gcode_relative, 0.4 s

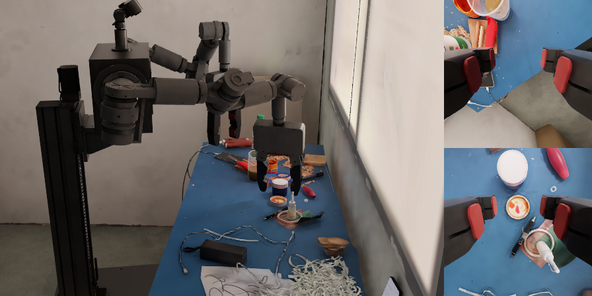R 551 -9 65, 11 24 -96, 90 -44 0, 103. L 385 286 170, 0 0 -100, -81 -59 0, 106. Camera 76 -1767 884, 13 93 -34, 99 -14 0

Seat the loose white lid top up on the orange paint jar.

T1 G91 G1 X-1.3 Y-0.1 Z-22.5 A-0.5 B0.2 C0.6 S92.6
T2 G91 G1 X0.0 Y0.0 Z0.0 A0.0 B0.0 C0.0 S105.7
